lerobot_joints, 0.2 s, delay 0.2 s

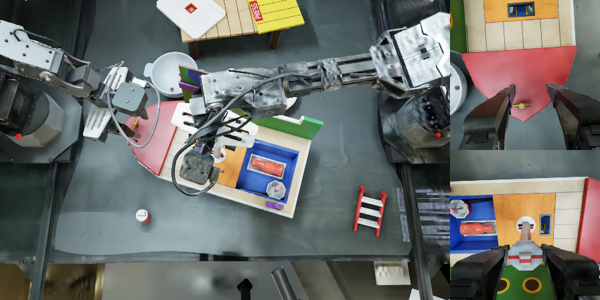R joints 9 32 -33 0 90 -61, -87 30 161, 0 -1 -100, 32 95 -1, 38. L joints -6 -29 53 -8 37 16, -43 198 132, -14 -48 -87, -96 29 0, 35. Camera -313 20 825, 30 -1 -95, 0 -100 1
{"right_j1.pos": 9.1, "right_j2.pos": 32.4, "right_j3.pos": -32.9, "right_j4.pos": -0.1, "right_j5.pos": 89.8, "right_j6.pos": -60.9, "right_grip.pos": 60, "left_j1.pos": -5.6, "left_j2.pos": -29.0, "left_j3.pos": 53.4, "left_j4.pos": -7.8, "left_j5.pos": 36.7, "left_j6.pos": 15.5, "left_grip.pos": 56}

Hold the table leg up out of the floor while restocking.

{"right_j1.pos": 9.0, "right_j2.pos": 33.0, "right_j3.pos": -35.9, "right_j4.pos": 0.4, "right_j5.pos": 91.8, "right_j6.pos": -60.7, "right_grip.pos": 42, "left_j1.pos": -5.6, "left_j2.pos": -29.0, "left_j3.pos": 53.4, "left_j4.pos": -7.8, "left_j5.pos": 36.7, "left_j6.pos": 15.5, "left_grip.pos": 56}
